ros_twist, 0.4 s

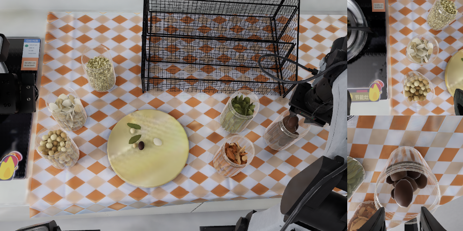R 280 -361 166, 3 -2 -100, -50 -86 0, 35. L 275 270 298, 44 -2 -90, 0 -100 2, 98. Camera -2 6 878, 37 -8 -93, -3 -100 7

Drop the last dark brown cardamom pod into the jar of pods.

right_twist: {linear: {x: -0.012, y: 0.190, z: 0.025}, angular: {x: -0.02, y: 0.01, z: 0.50}}
right_gripper: {position: 0.035}
left_twist: {linear: {x: 0.000, y: 0.000, z: 0.000}, angular: {x: 0.00, y: 0.00, z: 0.00}}
left_gripper: {position: 0.098}
